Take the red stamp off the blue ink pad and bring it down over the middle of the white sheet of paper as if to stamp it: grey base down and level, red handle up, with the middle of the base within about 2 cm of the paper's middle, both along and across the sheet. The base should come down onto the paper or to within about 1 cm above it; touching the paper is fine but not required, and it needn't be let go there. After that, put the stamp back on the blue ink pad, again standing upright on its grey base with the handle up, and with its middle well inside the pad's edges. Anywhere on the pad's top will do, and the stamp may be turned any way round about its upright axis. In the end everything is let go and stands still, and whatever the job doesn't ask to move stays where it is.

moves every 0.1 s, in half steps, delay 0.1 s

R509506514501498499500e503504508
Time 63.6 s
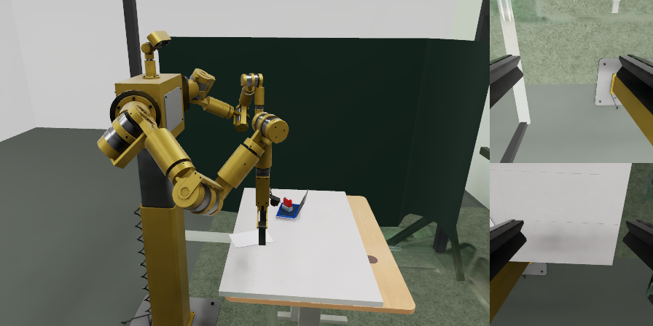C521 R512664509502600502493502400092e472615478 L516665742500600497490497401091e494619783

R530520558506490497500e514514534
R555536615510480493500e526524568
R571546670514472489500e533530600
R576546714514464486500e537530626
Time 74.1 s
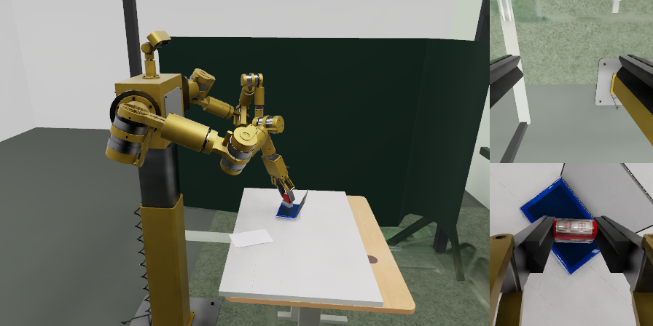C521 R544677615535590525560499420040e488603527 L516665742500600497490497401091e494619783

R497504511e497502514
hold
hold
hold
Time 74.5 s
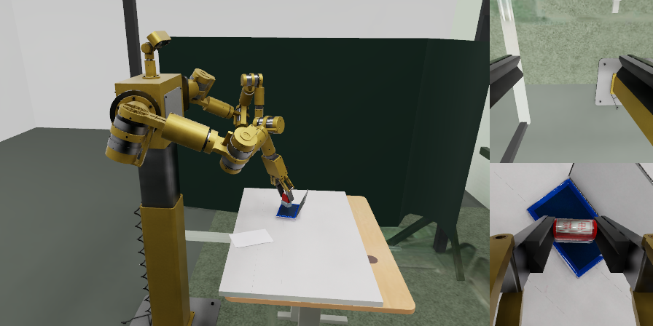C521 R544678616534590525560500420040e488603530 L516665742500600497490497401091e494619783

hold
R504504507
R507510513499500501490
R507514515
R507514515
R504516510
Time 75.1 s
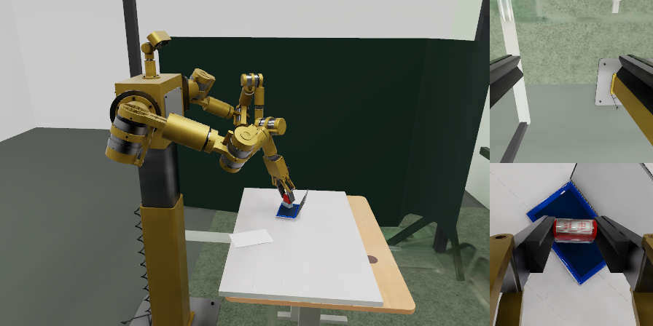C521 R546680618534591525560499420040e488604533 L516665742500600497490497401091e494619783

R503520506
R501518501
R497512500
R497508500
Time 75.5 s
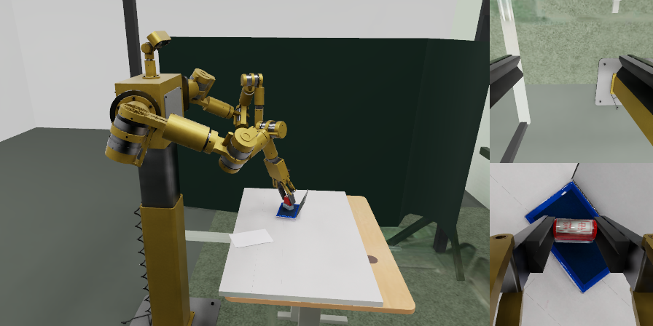C521 R546683620534591525560500420040e487605534 L516665742500600497490497401091e494619783

R500506500
R500502500500500500521
R500500500500500500521
R500500500500500500519
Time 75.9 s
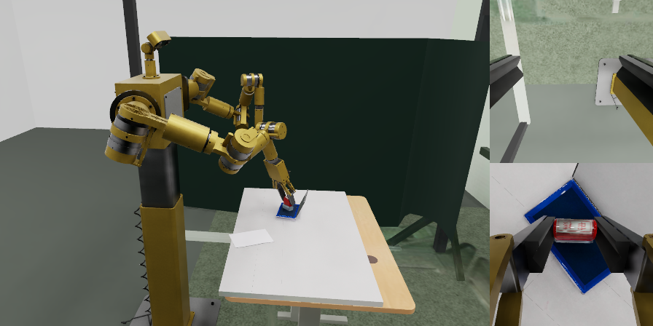C521 R546684620534591525560500420047e487605534 L516665742500600497490497401091e494619783

R500500500500500500505
hold
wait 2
R497490497
R493478493
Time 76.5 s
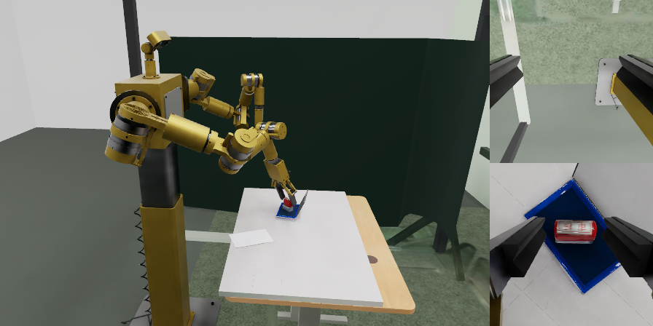C521 R546684620534591525560500420059e487605534 L516665742500600497490497401091e494619783

R491474492
R494474492
R493472493500500500532
R493472493500500500532
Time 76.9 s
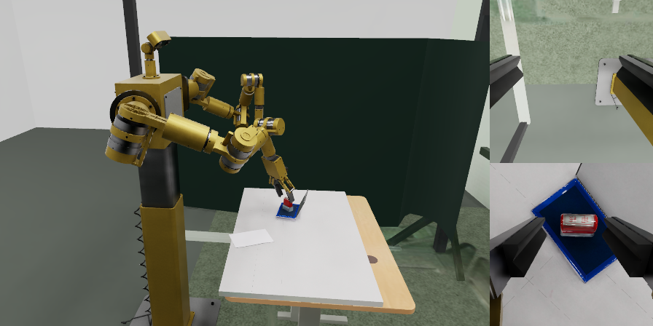C521 R543679619533591525560500420063e488604532 L516665742500600497490497401091e494619783

R494472492500500500522
R494474492500500500505
R494474492
R493474493
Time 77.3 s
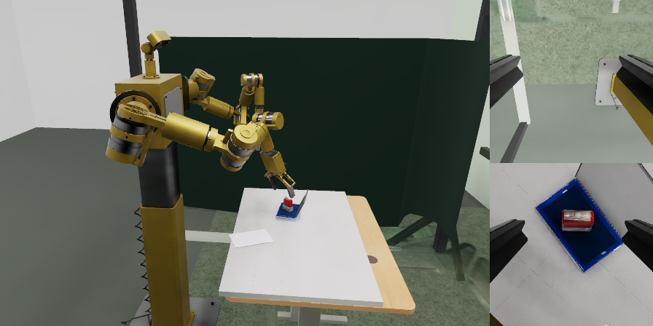C521 R541674617533591525561500420090e488602531 L516665742500600497490497401091e494619783

R497484494
R501494499
hold
hold
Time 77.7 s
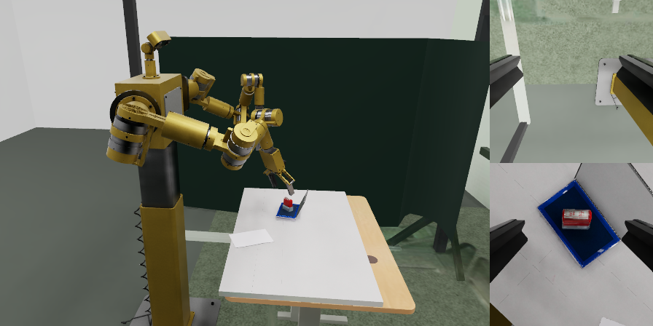C521 R541672617533591525561500420090e489600530 L516665742500600497490497401091e494619783

hold
hold
hold
hold
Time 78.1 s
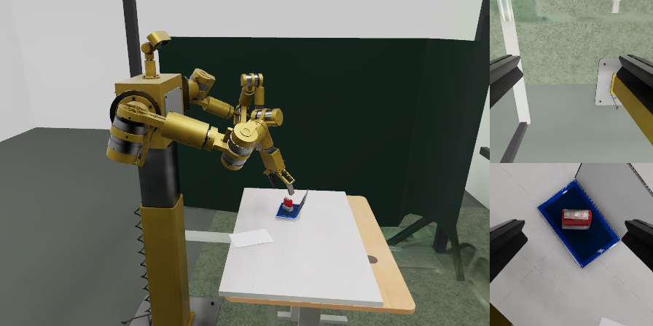C521 R541672617533591525561500420090e489600530 L516665742500600497490497401091e494619783

hold
hold
hold
hold
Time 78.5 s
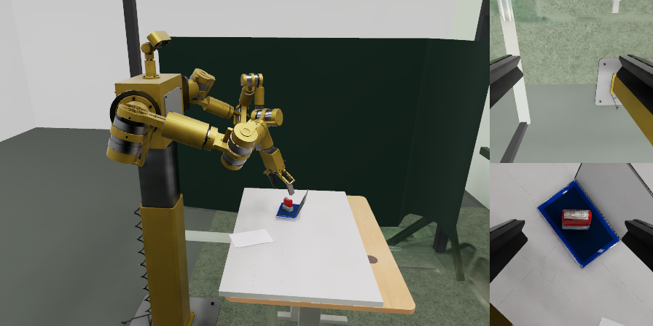C521 R541672617533591525561500420090e489600530 L516665742500600497490497401091e494619783

hold
hold
hold
hold
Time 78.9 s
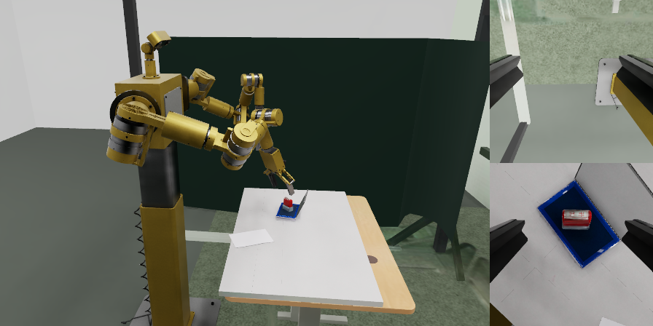C521 R541672617533591525561500420090e489600530 L516665742500600497490497401091e494619783

done
